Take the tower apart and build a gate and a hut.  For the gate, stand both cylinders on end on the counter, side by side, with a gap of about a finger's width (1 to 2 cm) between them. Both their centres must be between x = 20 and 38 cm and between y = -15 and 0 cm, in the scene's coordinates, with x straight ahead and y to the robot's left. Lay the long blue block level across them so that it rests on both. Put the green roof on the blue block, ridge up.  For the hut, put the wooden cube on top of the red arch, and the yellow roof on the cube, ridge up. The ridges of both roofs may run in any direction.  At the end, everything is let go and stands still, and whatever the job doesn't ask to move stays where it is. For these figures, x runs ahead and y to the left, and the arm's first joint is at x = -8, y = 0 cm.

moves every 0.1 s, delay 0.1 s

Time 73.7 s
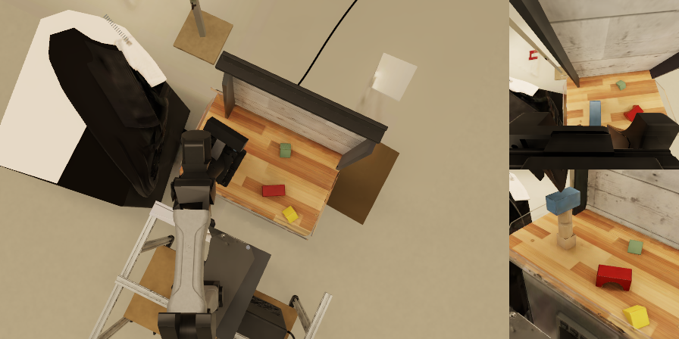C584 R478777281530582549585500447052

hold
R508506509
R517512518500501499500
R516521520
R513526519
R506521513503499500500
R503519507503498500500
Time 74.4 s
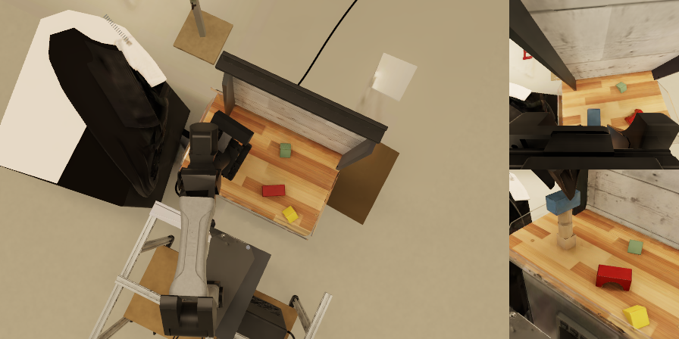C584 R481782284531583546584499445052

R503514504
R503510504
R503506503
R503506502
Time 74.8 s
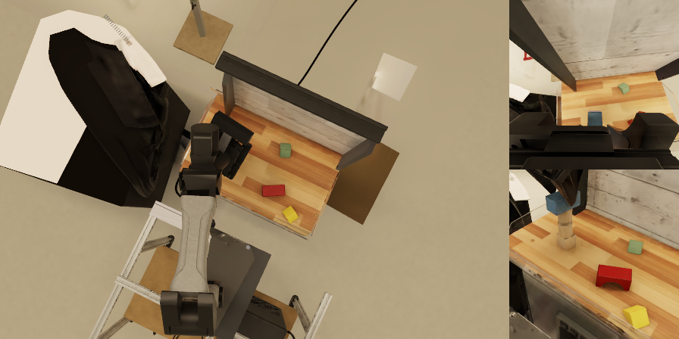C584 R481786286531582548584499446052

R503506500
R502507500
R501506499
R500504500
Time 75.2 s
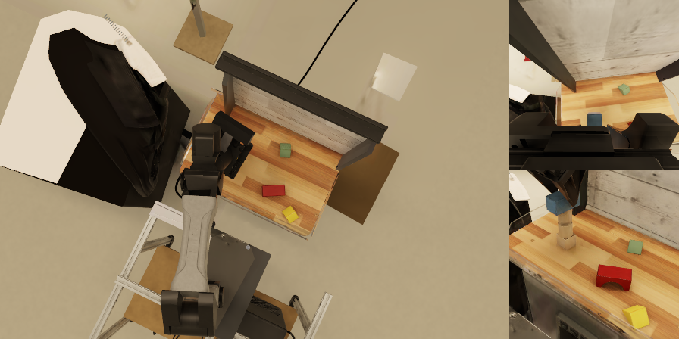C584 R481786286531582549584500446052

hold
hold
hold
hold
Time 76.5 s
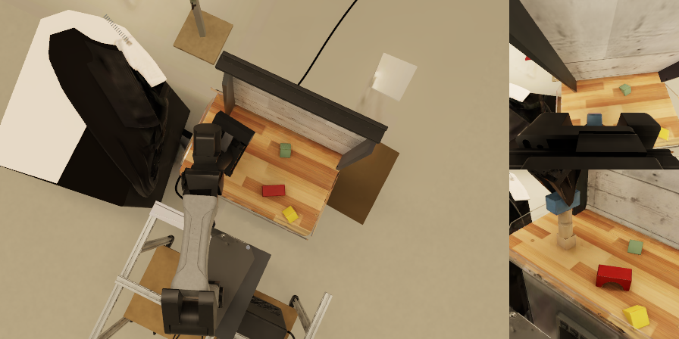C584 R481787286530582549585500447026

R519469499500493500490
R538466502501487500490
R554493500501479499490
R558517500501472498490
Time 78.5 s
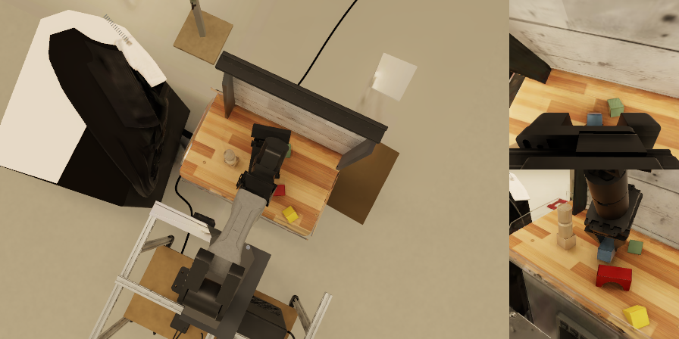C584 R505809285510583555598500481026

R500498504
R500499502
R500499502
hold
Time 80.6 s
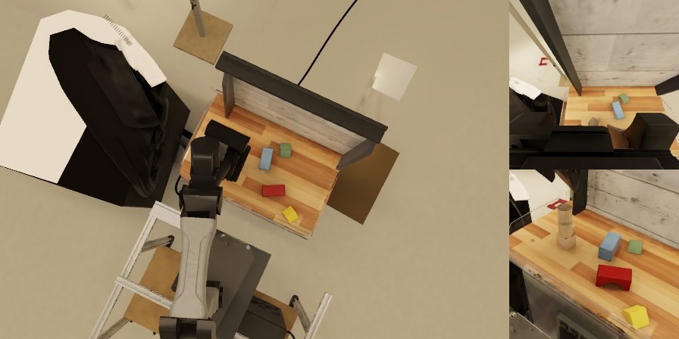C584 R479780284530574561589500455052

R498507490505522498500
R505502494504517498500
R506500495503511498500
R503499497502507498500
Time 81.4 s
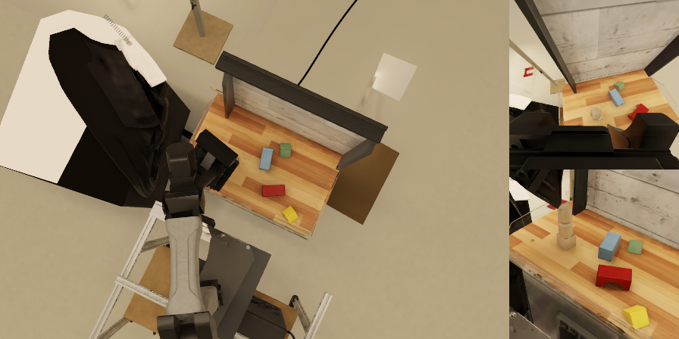C584 R476785281544571555578501438052

R501499497
R501500497
R500500498
hold
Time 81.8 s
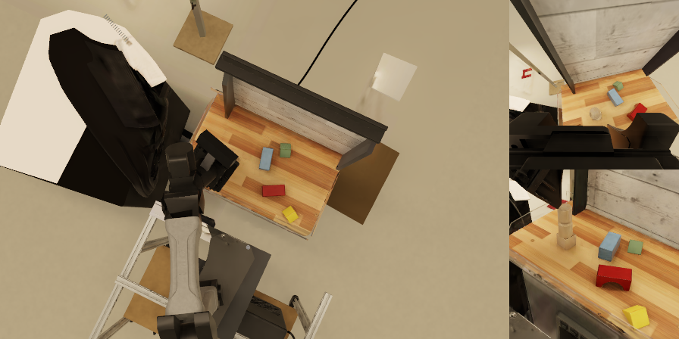C584 R476784281545571555577500436052

hold
hold
hold
hold
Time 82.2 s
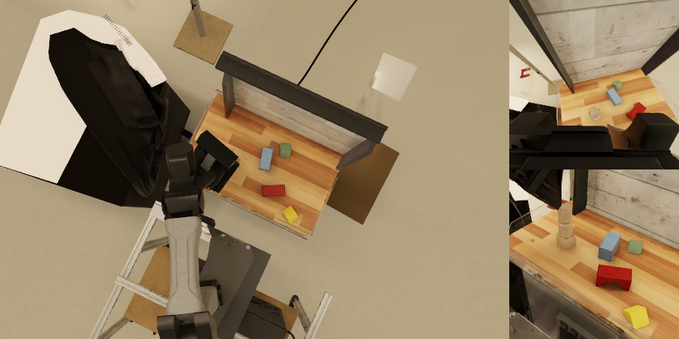C584 R477785280546571554577499436052

R510504512
R521509523
R519519524
R515525523
R504519518504498501500
R500517512503497501500
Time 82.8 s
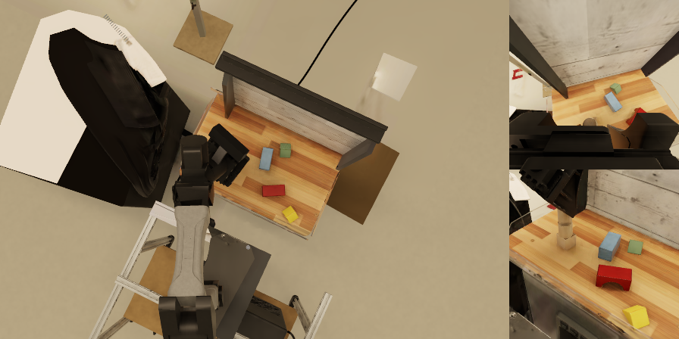C584 R483791284548572551575498434052

R499512508502498501500
R499507507502498501500
R499505506
R500505504
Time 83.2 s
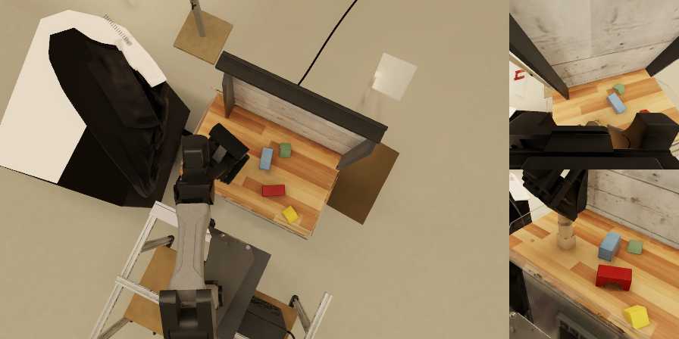C584 R482793286547571553575499434052

R500506503
R500506502
R499506502
R499504501
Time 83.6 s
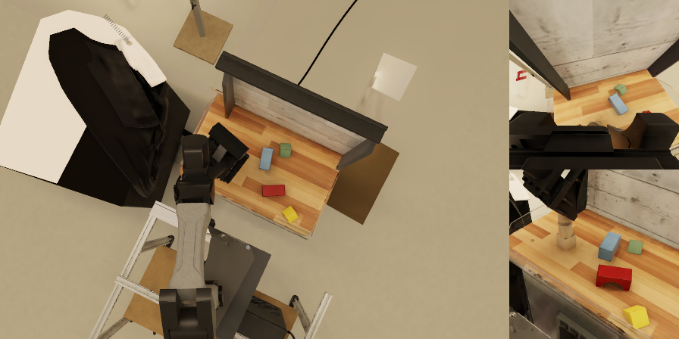C584 R482794286546571554576500435052

hold
hold
hold
hold
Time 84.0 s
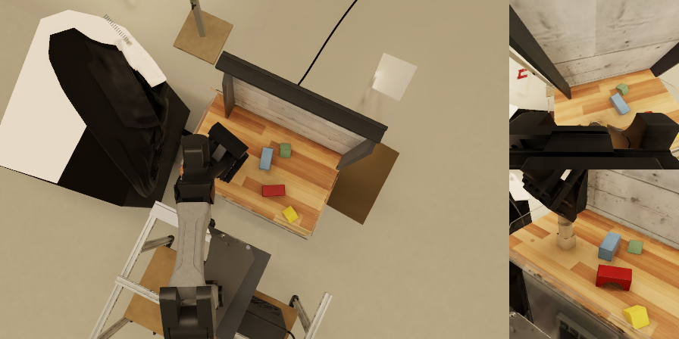C584 R482794287545571554577500436052

hold
R501500500500500500460
R501500500500500500460
R501500500500500500461
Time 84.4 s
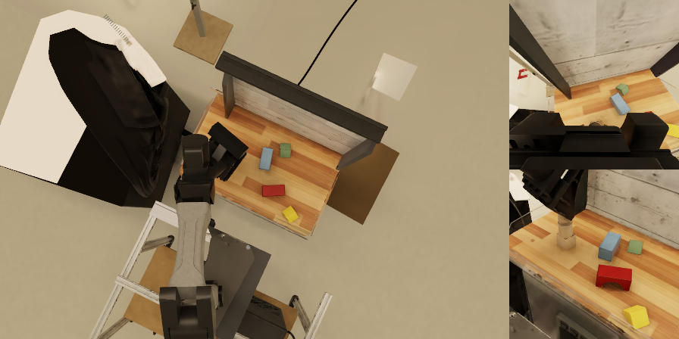C584 R482794287545571554577500436032

R501500499500500500476
R501500500500500500476
R500500500500500500476
R501489499
R502478498
R522473493
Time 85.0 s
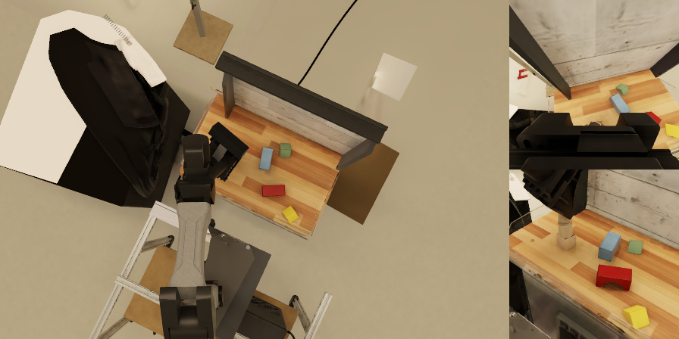C584 R482794287545571554577500436025

R541469489
R561474486
R567481484
R566492485501495499490
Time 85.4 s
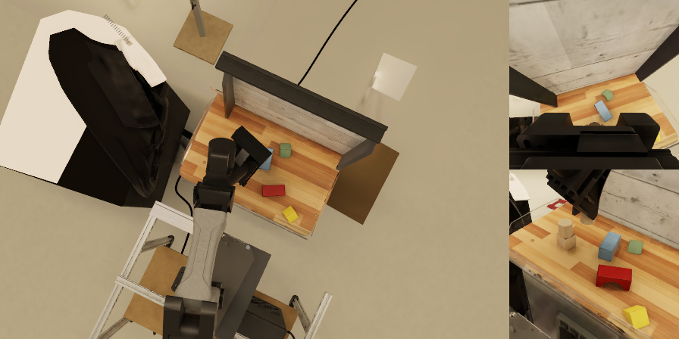C584 R497790282547572551573500432025

R564499487501493498490
R562506489501492498490
R563511491502492498490
R558520494501492499490
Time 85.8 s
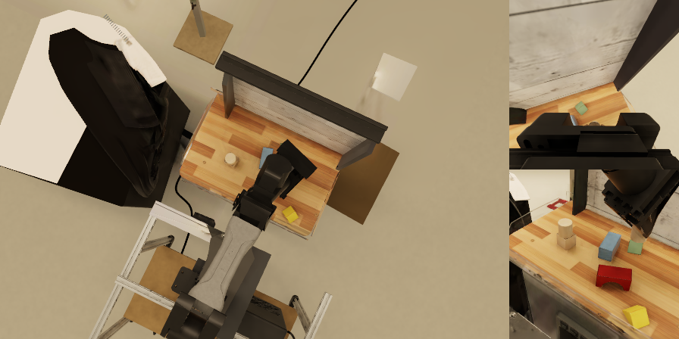C584 R521790275548572550572500430025

R554524496502492499490
R537522502502492498490
R524519508504492497490
R512514511504494496490
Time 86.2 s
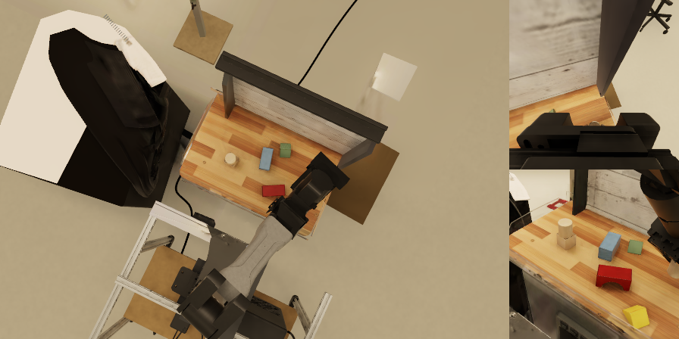C584 R538801269546574549573500431025

R504515511504495497490
R502514509503497498490
R502512507502498498490
R503507507502499498490
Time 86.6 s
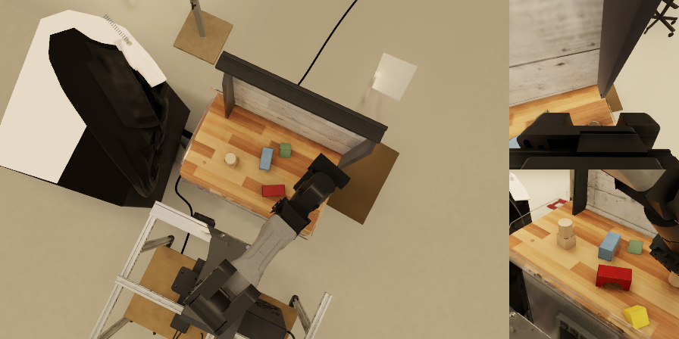C584 R539806270545573552575501434025

R503504507502499498490
R502501506
R501500505
R500499504
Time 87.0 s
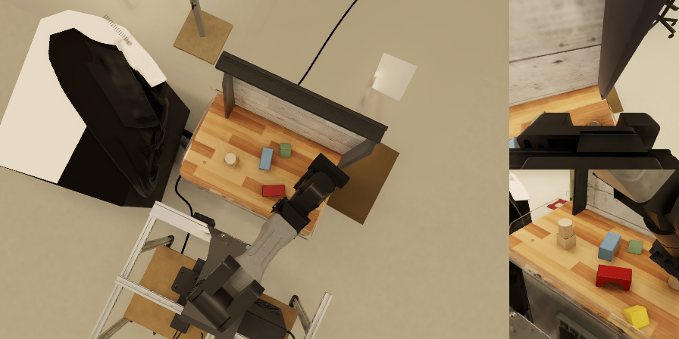C584 R540809271545572553576500435025

R500500504
R499500503
R500500502
hold
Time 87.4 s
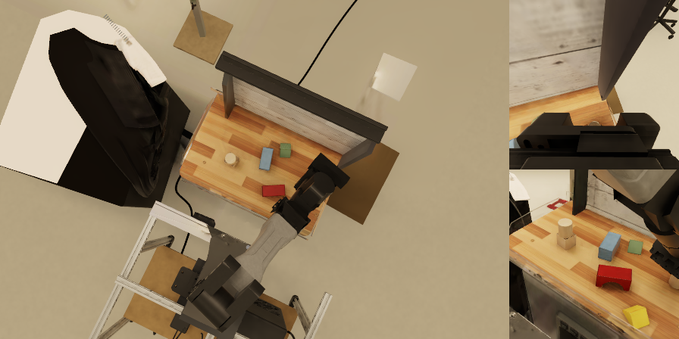C584 R540809271545571553576500435025

hold
R499499502500499500528
R498498503500499500528
R498488503500499500527
R498477502500499499507
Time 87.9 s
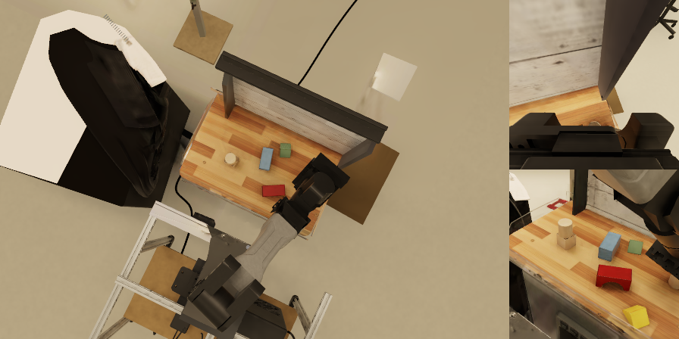C584 R540809271545571553576500435050

R497457502
R498436503
R477434507501500499500
R453444508499500501500
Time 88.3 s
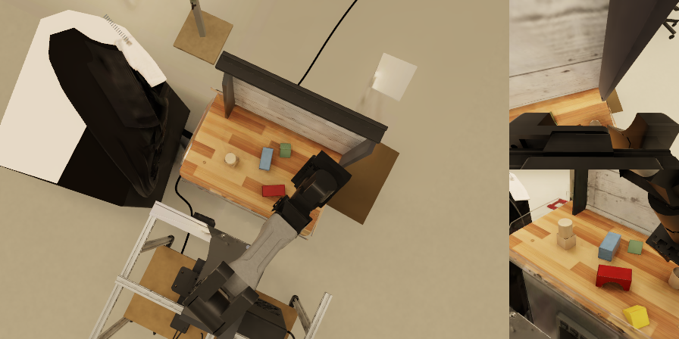C584 R540800272545571554577500436053

R428470504495500505500
R420488499492502508500
R424496495491506508500
R427499492491508507500
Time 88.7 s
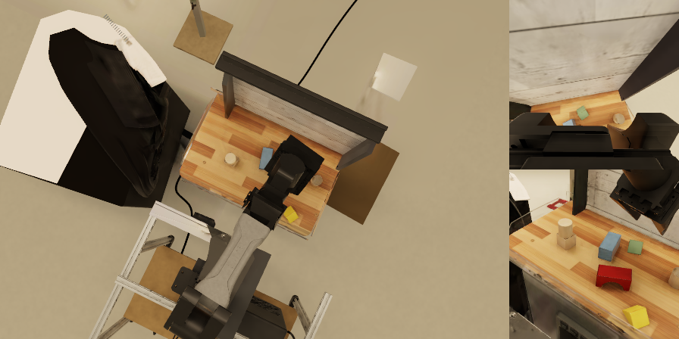C584 R519788279540572557581501442053

R428500492491509506500
R430500494492509505500
R436499496494509504500
R443497500496510503500
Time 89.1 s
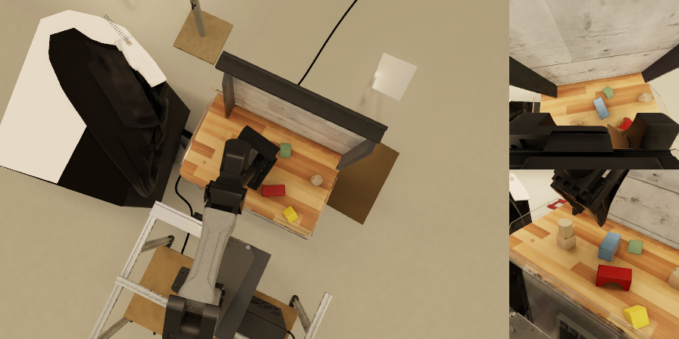C584 R496790280535579550582500443053

R460500502498510502500
R474504501498510501500
R490503498498509500500
R499500499499507500500
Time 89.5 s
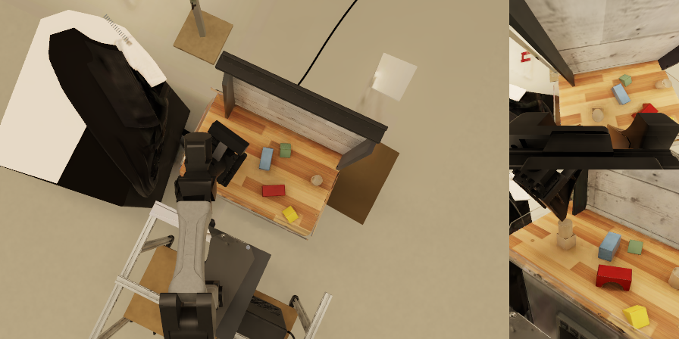C584 R478792282533582547581501442053

R503496500501506499500
R503493501502504499500
R503493501501504499500
R503493501501503499500
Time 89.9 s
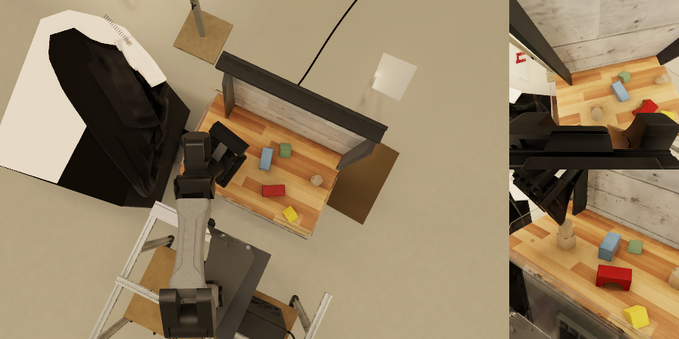C584 R477794281535583544578500438053

R503493501501503499500
R503493501501503499500
R502493501
R501495501
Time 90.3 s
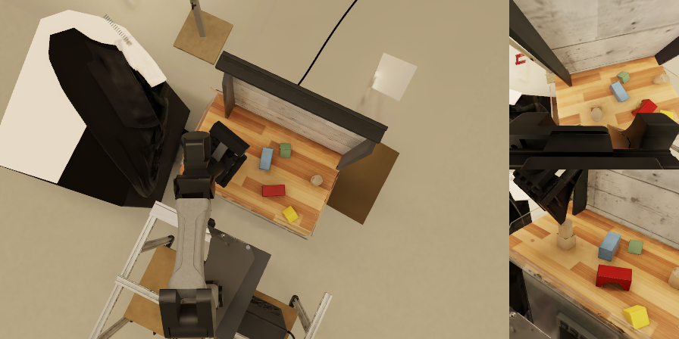C584 R478793282536582544577500437053

R501497500
hold
hold
hold
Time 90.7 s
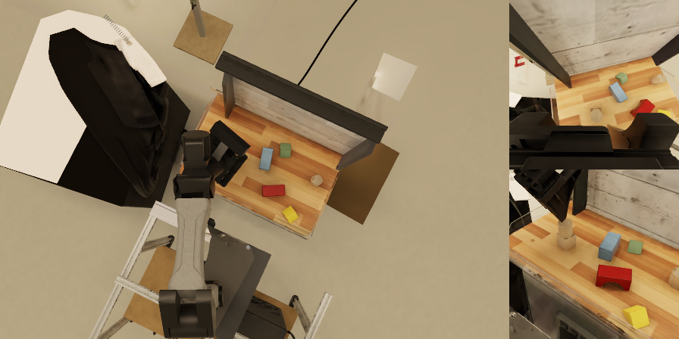C584 R478792282537582544576500436053

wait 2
R503502500
R507504499
R513508506
R516511513
R514522513
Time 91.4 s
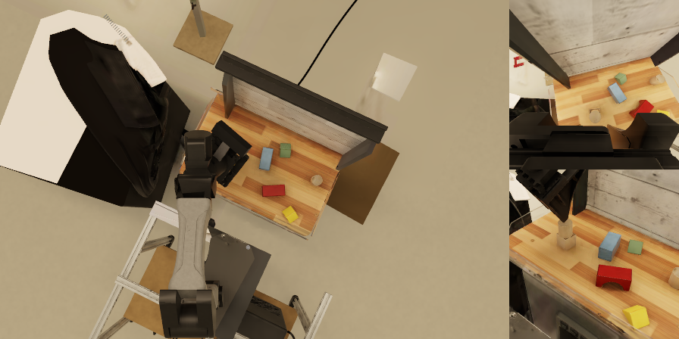C584 R480792282538582543576500435053

R508529513
R502525510502497501500
R500523505
R500516502
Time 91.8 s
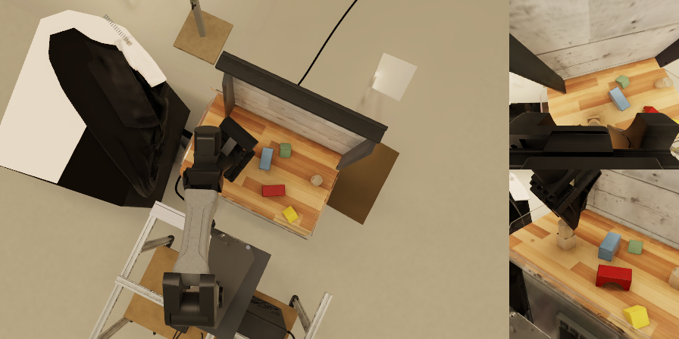C584 R483798285538582543576499434053

R500511501
R500508500
R500509498
R500509497
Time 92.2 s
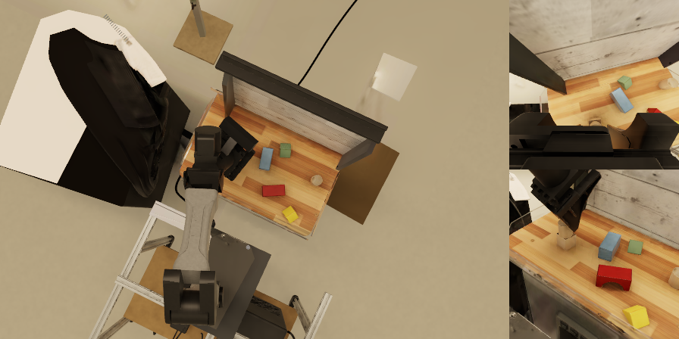C584 R483800286538581545576500435053

R500510496
R500508496
R500505498
R500502501
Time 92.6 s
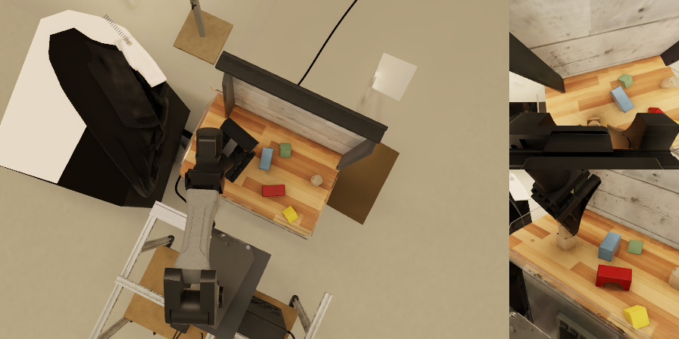C584 R483802285537582544576500436053

hold
hold
hold
hold
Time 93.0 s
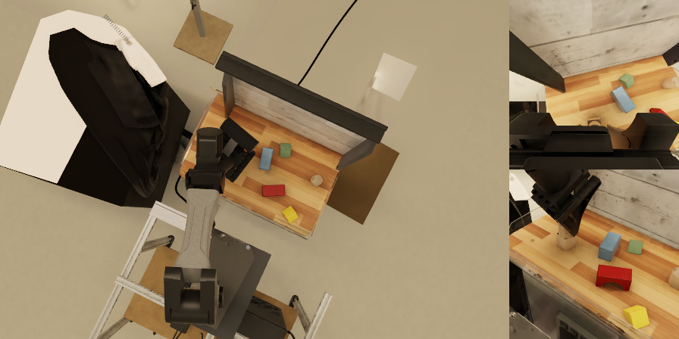C584 R483802285536582544577500436053

R500499500500501500460
R500499500500501500460
R500499500500501500461
R500499499500501500475
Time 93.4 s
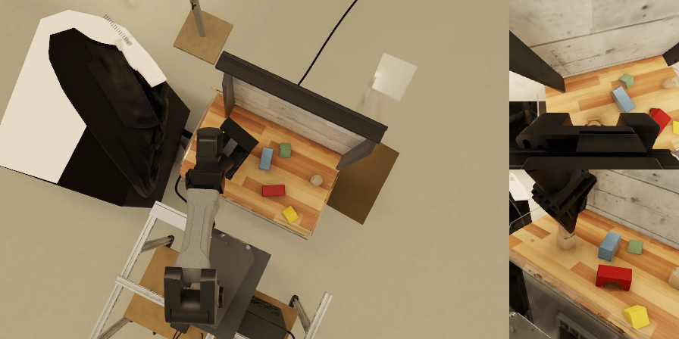C584 R483802285536582544577501436025

R500499499500501499476
R500499499500500499476
R501488499
R502476498
R521471486
R539467477
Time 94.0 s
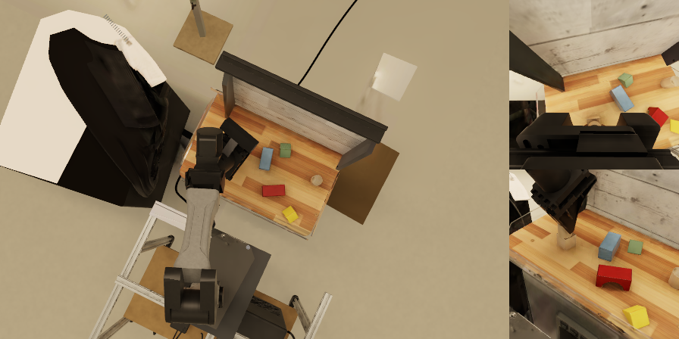C584 R483801285536583543577499436025

R558472465
R564483457
R561498453497494500490
R558504457497492500490
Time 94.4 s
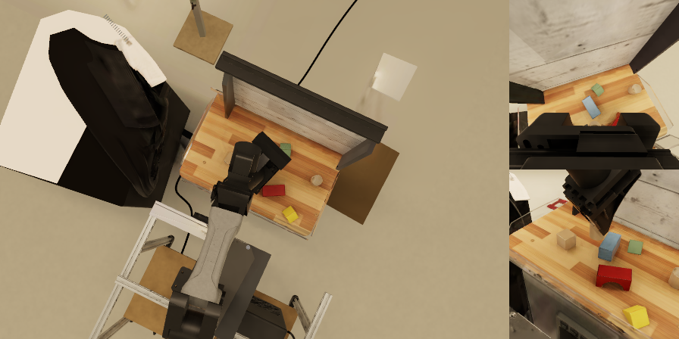C584 R500793277540581543572501431025

R554506465500490500490
R553505472502490499490
R540505483503489498490
R528507493503490497490
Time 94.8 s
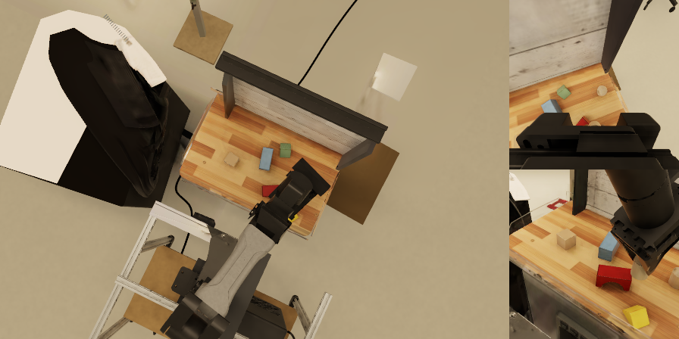C584 R521796261539584538570500429025

R513508502502490498490
R504508506502492499490
R502505506502494499490
R501502504502496499490
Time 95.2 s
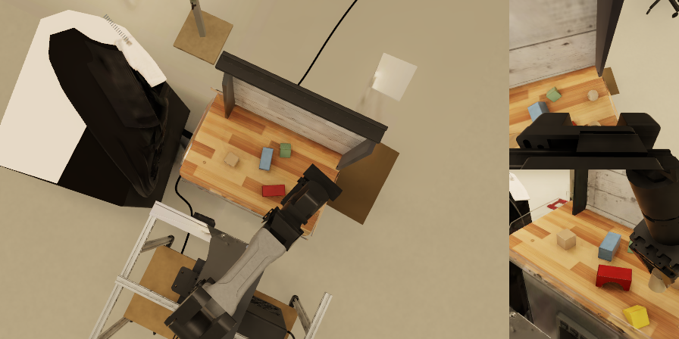C584 R529798258538583541574500433025

R500501503502497499490
R500501502
hold
hold
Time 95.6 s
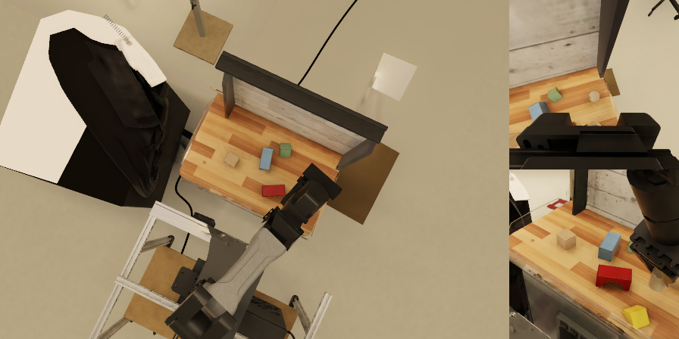C584 R529799259537582543575500434025

hold
hold
hold
hold
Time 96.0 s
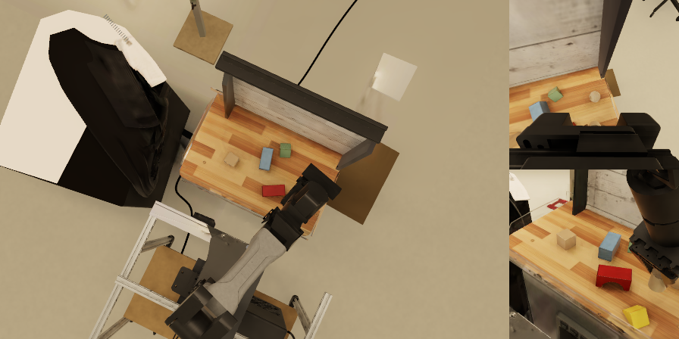C584 R529799259537582544576500435025

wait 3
R506504505
R512509510500499500490
R514517513
R514521514
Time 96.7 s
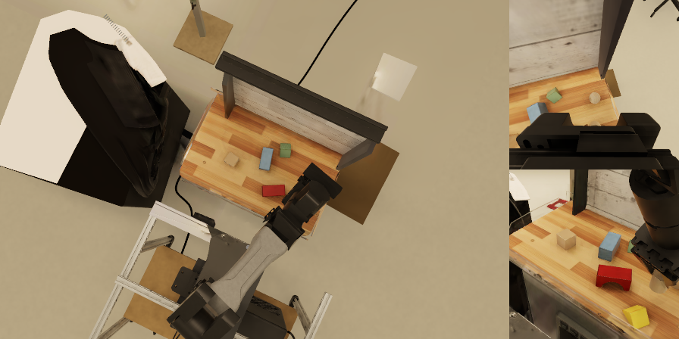C584 R530802260536583543577500436025

R512515513
R510511512502500497490
R507508508502500498490
R504509505
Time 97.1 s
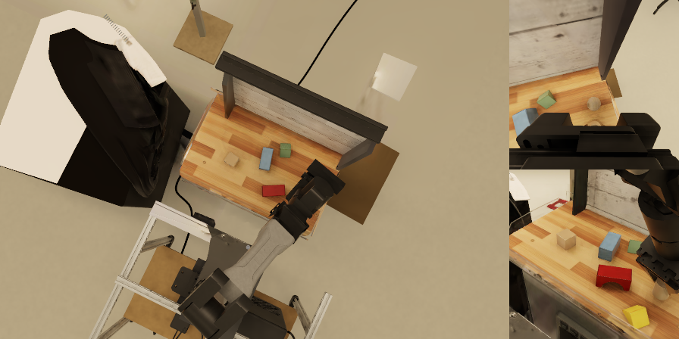C584 R532807262536582544577500436025

R501508502
R501506501
R500504501
R500504501
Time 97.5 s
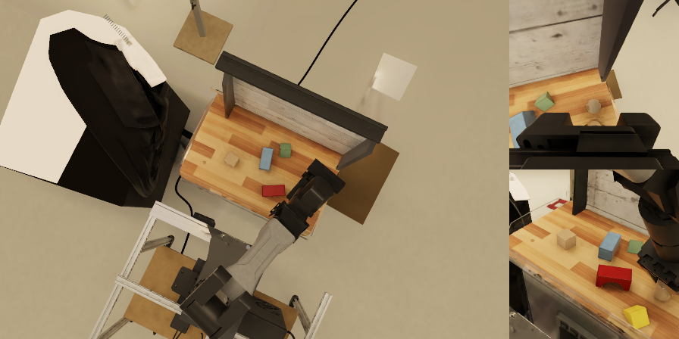C584 R533808263537582544577500436025

R500504501
R500504500
R499504500
hold
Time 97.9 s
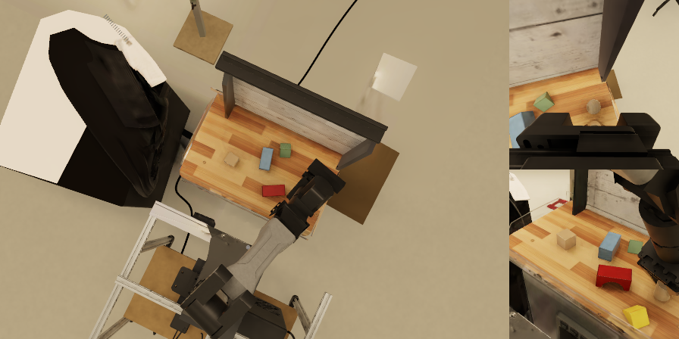C584 R533809263536582544577500436025

hold
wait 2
R499499501500500500528
R498499502500499500528
R499488502500499500527
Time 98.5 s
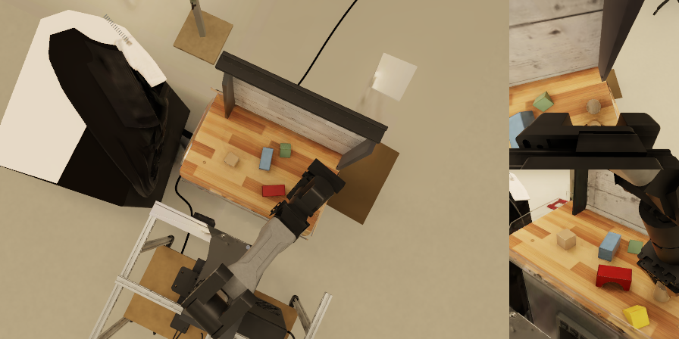C584 R533809263536582544577500436026

R499478501500500500507
R496460502501497499500
R494442504503494498500
R477442513506486495500
